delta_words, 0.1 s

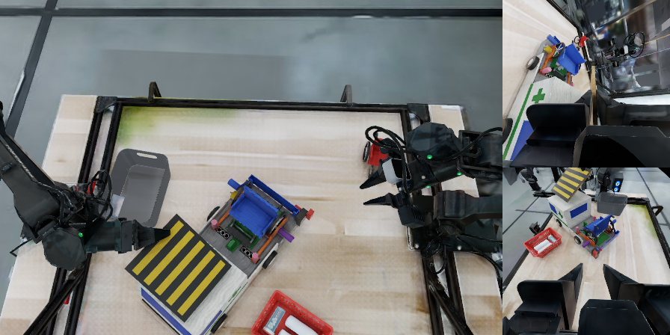R 239 785 303, -73 68 -10, -12 1 99, 32. L -182 776 217, 94 31 15, 34 -90 -27, 5. Camera 1013, -1 91 42, 100 1 0

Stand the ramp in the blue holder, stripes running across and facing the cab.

R left 4 down 4 near 4 tipnear 1 cw 2 tipright 1 close 1 L right 5 up 9 tipaway 1 cw 1 tipleft 1 close 5
